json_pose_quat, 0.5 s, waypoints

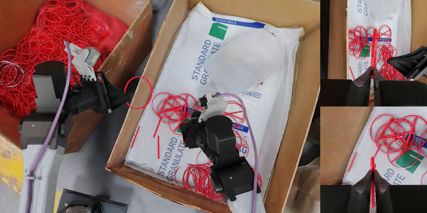R 324 10 334, 53 54 -66, 32 -84 -43, 5. L 353 178 423, 61 -59 -52, -8 -71 70, 3. Camera 231 57 1097, 17 4 -98, 23 -97 0
{"right": {"position": [0.324, 0.010, 0.334], "rotation": [0.268, -0.906, -0.083, -0.317], "gripper": 0.005}, "left": {"position": [0.353, 0.178, 0.423], "rotation": [0.373, 0.868, 0.088, 0.316], "gripper": 0.003}}

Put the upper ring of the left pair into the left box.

{"right": {"position": [0.279, 0.032, 0.255], "rotation": [0.053, -0.982, -0.111, -0.141], "gripper": 0.000}, "left": {"position": [0.388, 0.270, 0.453], "rotation": [0.408, 0.815, 0.252, 0.325], "gripper": 0.000}}
